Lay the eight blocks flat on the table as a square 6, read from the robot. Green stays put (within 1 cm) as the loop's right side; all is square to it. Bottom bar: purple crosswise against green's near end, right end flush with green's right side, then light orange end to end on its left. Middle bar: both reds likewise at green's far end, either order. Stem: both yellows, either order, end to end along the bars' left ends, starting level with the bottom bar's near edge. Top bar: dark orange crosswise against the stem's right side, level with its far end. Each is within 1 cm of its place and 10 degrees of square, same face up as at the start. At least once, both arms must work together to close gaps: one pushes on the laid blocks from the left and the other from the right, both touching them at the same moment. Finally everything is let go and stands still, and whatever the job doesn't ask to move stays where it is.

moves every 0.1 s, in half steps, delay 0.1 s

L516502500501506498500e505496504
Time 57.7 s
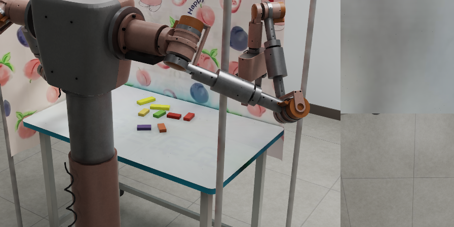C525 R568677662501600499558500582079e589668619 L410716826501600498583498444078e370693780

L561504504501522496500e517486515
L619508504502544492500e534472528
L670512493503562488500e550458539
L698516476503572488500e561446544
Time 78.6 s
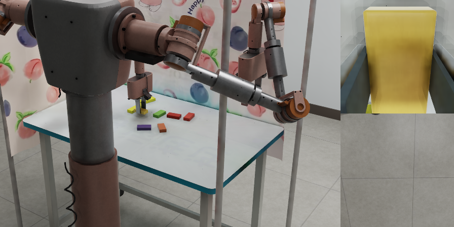C525 R568677662501600499558500582078e589668619 L466752803501600500441501419029e384681791

L496512501
L498508501
L498504499500500500514
L498502499500500500511
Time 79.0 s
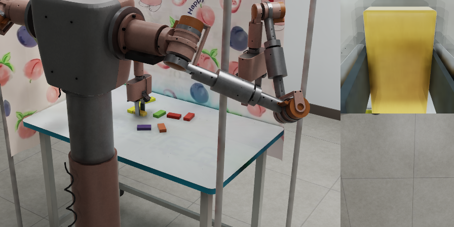C525 R568677662501600499558500582078e589668619 L465754803501600500442500419037e384683788

hold
hold
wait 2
L500490500
L500478500
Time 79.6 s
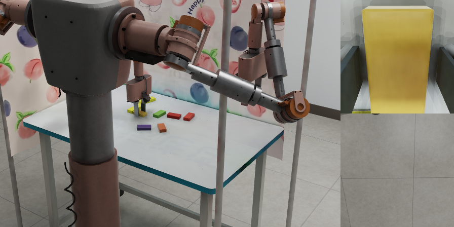C525 R568677662501600499558500582078e589668619 L465754803501600500442500419041e384683788

L502466501
L502460501e506498500
L507462483500486500500e514506487
L514468464498472499500
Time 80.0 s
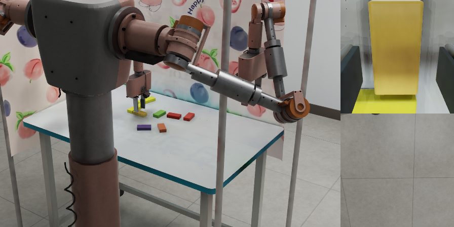C525 R568677662501600499558500582078e589668619 L465746803501600500446500416040e386683787

L522464444498470499500
L527456431500468500500
L531452426500470500500
L529452425500470500500
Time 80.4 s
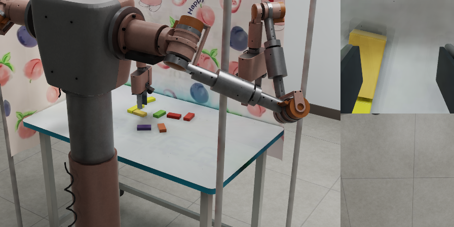C525 R568677662501600499558500582078e589668619 L470738790500600500469500405040e391685782

L529452425501470498500e536498475
L530452423499470498500e537492477
L523462440500470500500
L519468453500470500500
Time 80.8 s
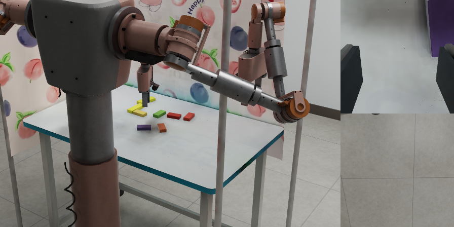C525 R568677662501600499558500582078e589668619 L475729776501600499493500400040e398685776

L511482476500484500500
L503496490e503496505
Le497496512
hold
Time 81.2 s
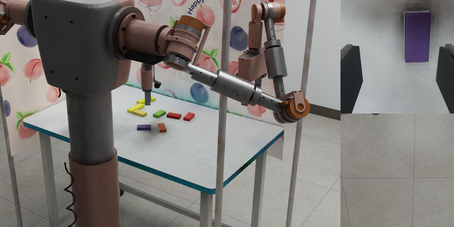C525 R568677662501600499558500582078e589668619 L476727773500600499500499400040e401685773

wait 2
L495508496
L490518493
L486522490
L486524490
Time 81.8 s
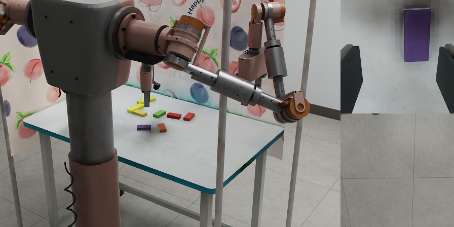C525 R568677662501600499558500582078e589668619 L474730771500600499500499400040e398686774

L488524490e481508509
L488524490500498500500e481506509
L486524492
L488524490
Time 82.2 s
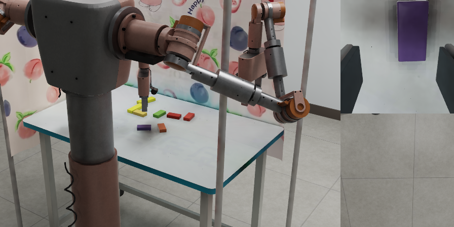C525 R568677662501600499558500582078e589668619 L472735769500600499501499400040e395688774

L488526490
L488526492
L490526493
L491526493500498500500
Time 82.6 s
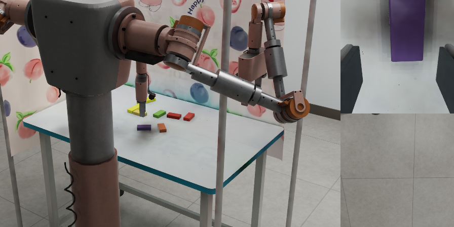C525 R568677662501600499558500582078e589668619 L470740768500600499501499400040e392691773

L491526493
L491526493
L491528495
L493528496e489516480
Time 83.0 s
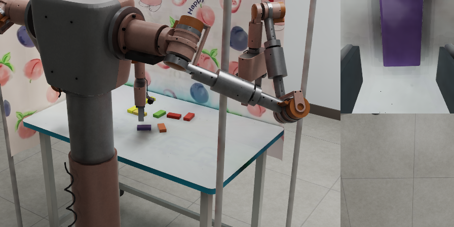C525 R568677662501600499558500582078e589668619 L469746767501600500501500400040e389693771

L495528496500498500500e492516477
L497528495
L498526499
L500526500
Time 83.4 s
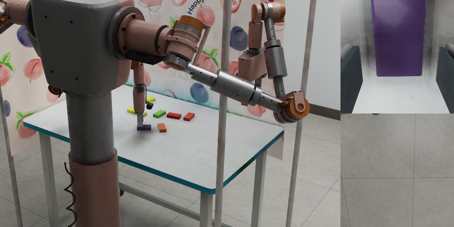C525 R568677662501600499558500582078e589668619 L468750766501600499502499400040e388695768

L500522500
L498518499
L498512499e500508485
L500508500e500506484
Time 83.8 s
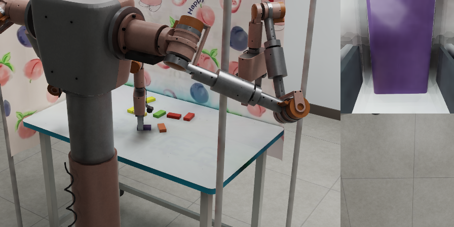C525 R568677662501600499558500582078e589668619 L468754767501600500502500400040e387696767

L501504498500498500482
L500502500500500500482
L500502500500500500493
L500500500500500500494
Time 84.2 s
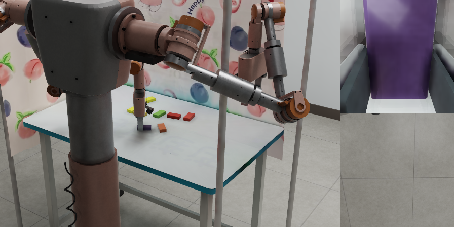C525 R568677662501600499558500582078e589668619 L468754766501600500502500400029e387696766

L500500500500500500494
L498500499500500500494
L500490500500500500504
L500478500
L500466500
L502460501
L507460521500516500500
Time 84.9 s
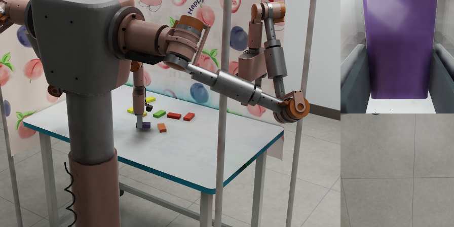C525 R568677662501600499558500582078e589668619 L468748767500600500500500400029e389694769

L511462542500534500500
L516454571500538500500
L518448586500536500500
L518452578501536498500
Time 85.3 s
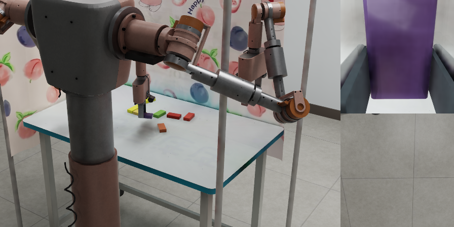C525 R568677662501600499558500582078e589668619 L471740778500600499475499403029e391689776

L513462560501536498500
L505480533502518501500
L501492513
hold
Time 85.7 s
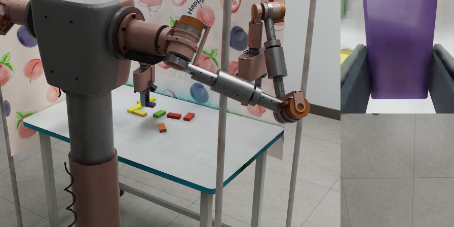C525 R568677662501600499558500582078e589668619 L472735786501600500461500408029e393682784

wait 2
L502508507500506500500
L504516516498510499500
L503522518500508500500
L503522519500508500500
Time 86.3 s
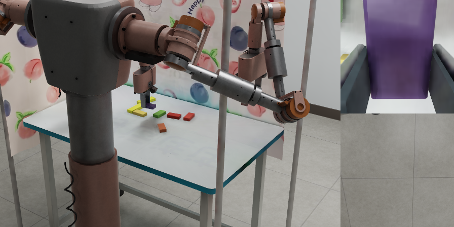C525 R568677662501600499558500582078e589668619 L473738788501600499456499410029e393682785

L503520519500510500500
L503520519500508500500
L502522517500508500500
L502524517500510500500
